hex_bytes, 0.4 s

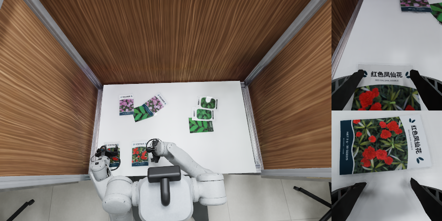R -112 1279 133, -41 91 1, 3 0 100, 81. L -400 1264 176, -5 76 65, 100 0 8, 82. Camera 1301, -1 95 33, 100 1 0

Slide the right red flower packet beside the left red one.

7DF80085E7F07F080C000800800800800800800000
